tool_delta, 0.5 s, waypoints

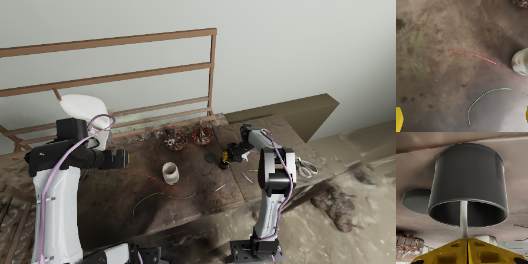R 142 751 455, -60 80 -1, 11 7 -99, 1. L -324 509 305, -4 87 49, 100 1 7, 94. Camera 817, 0 76 65, 100 0 0

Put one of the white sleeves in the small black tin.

R501499501500500499499 L500500500
